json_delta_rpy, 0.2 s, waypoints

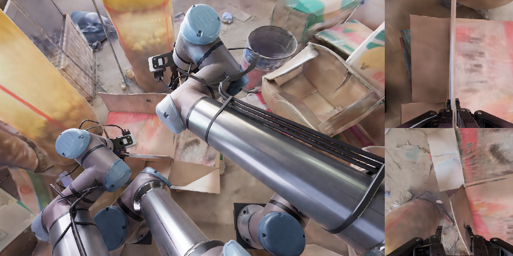R 503 89 474, 33 32 -89, -92 32 -22, 40. L 261 311 271, 18 -2 -98, 98 -4 18, 5. Camera 82 0 945, 42 3 -91, 3 -100 -1

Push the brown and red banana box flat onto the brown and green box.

{"right": {"position": {"x": -1.4, "y": -1.6, "z": 0.9}, "rotation": {"roll": 0.3, "pitch": -0.7, "yaw": -0.3}, "grip": 0.45}, "left": {"position": {"x": -1.1, "y": 3.4, "z": -25.0}, "rotation": {"roll": -0.2, "pitch": 0.2, "yaw": -0.1}, "grip": 0.00}}
